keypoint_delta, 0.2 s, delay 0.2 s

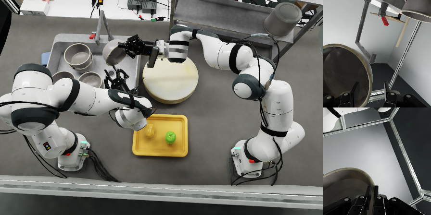R -192 800 629, -93 -35 -14, 28 -89 35, 10. L -259 898 554, -49 -20 85, -85 32 -42, 47. Camera 1220, 1 94 35, 100 -1 0

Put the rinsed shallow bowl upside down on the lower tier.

R537503534500496517495512506 L511511482483521481463511488
